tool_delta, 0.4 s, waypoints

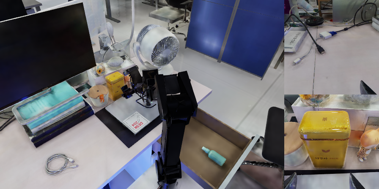R -72 575 705, -64 41 65, 72 3 69, 58. L -502 581 73, -60 19 77, 79 1 61, 87. Camera 921, 0 67 75, 100 0 0

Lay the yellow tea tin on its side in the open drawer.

R509504538499504498501 L500500500
